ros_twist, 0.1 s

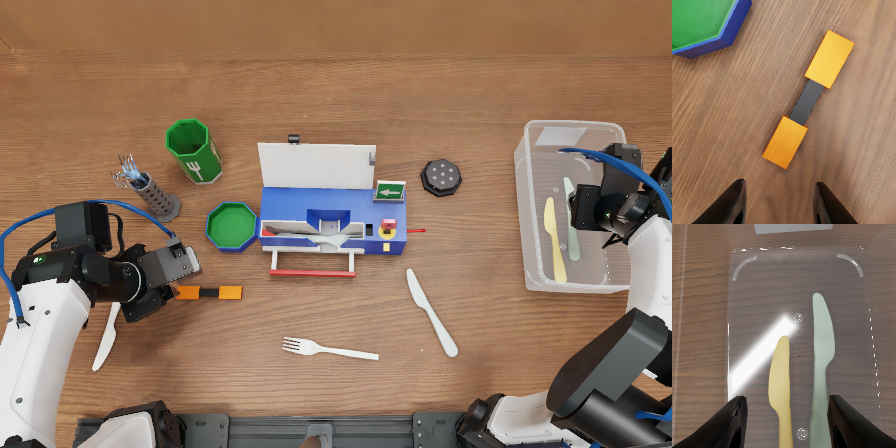R 365 -444 127, 53 -3 -85, -6 -100 -1, 40. L 234 249 97, 18 -25 -95, -90 -43 -6, 33. Camera 53 -32 861, 35 1 -94, -1 -100 -1

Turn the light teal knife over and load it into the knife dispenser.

right_twist: {linear: {x: 0.068, y: -0.063, z: -0.043}, angular: {x: 0.01, y: 0.04, z: -0.07}}
right_gripper: {position: 0.039}
left_twist: {linear: {x: -0.011, y: 0.019, z: 0.036}, angular: {x: -0.09, y: -0.02, z: 0.31}}
left_gripper: {position: 0.033}
